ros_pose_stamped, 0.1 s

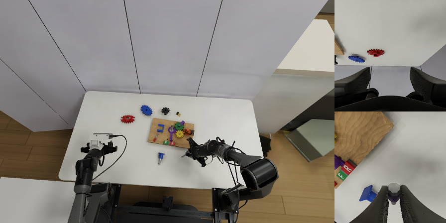R 214 -117 79, 13 45 -88, -77 -51 -38, 13. L 220 325 186, 68 5 -73, -6 100 1, 69. Camera -95 6 1091, 49 0 -87, 3 -100 1
right_pose: {position: {x: 0.2141, y: -0.1173, z: 0.0787}, orientation: {x: -0.868, y: 0.433, z: 0.041, w: 0.238}}
right_gripper: {position: 0.0130}
left_pose: {position: {x: 0.2202, y: 0.3246, z: 0.1855}, orientation: {x: -0.025, y: 0.931, z: 0.017, w: 0.365}}
left_gripper: {position: 0.0692}

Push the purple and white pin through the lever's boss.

right_pose: {position: {x: 0.2223, y: -0.1083, z: 0.0934}, orientation: {x: -0.902, y: 0.343, z: -0.032, w: 0.260}}
right_gripper: {position: 0.0000}
left_pose: {position: {x: 0.2204, y: 0.3246, z: 0.1855}, orientation: {x: -0.026, y: 0.931, z: 0.016, w: 0.364}}
left_gripper: {position: 0.0694}
